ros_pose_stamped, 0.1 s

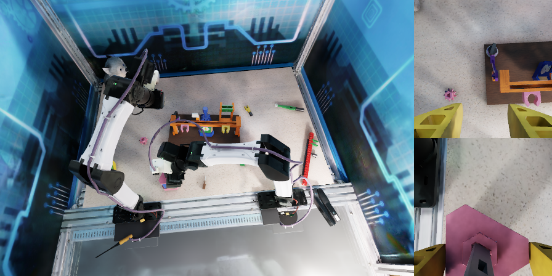R 117 157 114, 0 53 -85, 100 4 2, 63. L 341 174 311, 49 -8 -87, -17 -99 0, 34. Camera -185 9 982, 46 -2 -89, -9 -100 -2
right_pose: {position: {x: 0.1175, y: 0.1570, z: 0.1142}, orientation: {x: -0.665, y: -0.694, z: -0.198, w: 0.191}}
right_gripper: {position: 0.0635}
left_pose: {position: {x: 0.3406, y: 0.1742, z: 0.3109}, orientation: {x: 0.963, y: -0.082, z: 0.255, w: 0.020}}
left_gripper: {position: 0.0342}

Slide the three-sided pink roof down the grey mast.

right_pose: {position: {x: 0.1178, y: 0.1564, z: 0.1019}, orientation: {x: -0.665, y: -0.700, z: -0.188, w: 0.182}}
right_gripper: {position: 0.0229}
left_pose: {position: {x: 0.3405, y: 0.1742, z: 0.3109}, orientation: {x: 0.963, y: -0.083, z: 0.255, w: 0.020}}
left_gripper: {position: 0.0347}
